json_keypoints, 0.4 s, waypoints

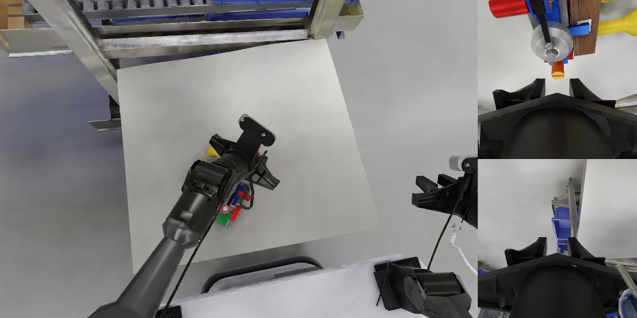R 208 -326 151, 57 -7 -82, 11 99 -1, 32. L 342 9 106, 37 -43 -82, 76 65 0, 31. Camera 161 84 750, 27 -6 -96, -19 -98 1
{"right": {"points": [139.8, -318.0, 249.4, 204.9, -351.9, 151.0, 210.5, -300.7, 150.6]}, "left": {"points": [297.7, 61.2, 204.1, 361.7, 25.7, 105.7, 323.2, -7.7, 105.9]}}

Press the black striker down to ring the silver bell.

{"right": {"points": [140.6, -317.7, 249.3, 205.7, -351.4, 150.9, 211.2, -300.6, 150.5]}, "left": {"points": [300.6, 56.8, 182.6, 363.1, 21.1, 83.3, 324.9, -11.5, 83.8]}}
